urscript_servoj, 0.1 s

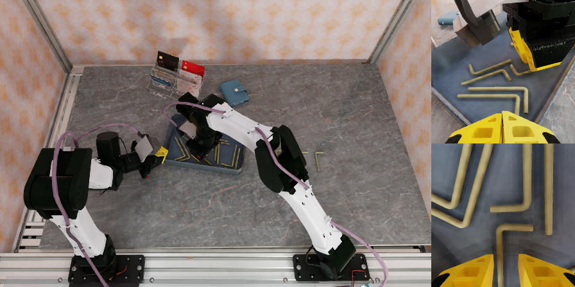R joints 43 142 125 -68 -4 -5, 351 49 22, -1 10 -99, 75 -66 -8, 20. L joints 3 102 27 38 53 34, 336 169 55, 48 -80 -36, -87 -49 -6, 0. Camera -149 9 952, 50 0 -87, -1 -100 0
servoj([0.7586, 2.4864, 2.1829, -1.1954, -0.0765, -0.0875]) # right
rq_move(200) # right
servoj([0.0472, 1.7846, 0.4776, 0.6709, 0.9274, 0.5960]) # left
rq_move(255) # left

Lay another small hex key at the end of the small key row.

servoj([0.7648, 2.4784, 2.1715, -1.1608, -0.0961, -0.1000]) # right
rq_move(198) # right
servoj([0.0495, 1.8002, 0.4642, 0.6147, 0.8979, 0.5934]) # left
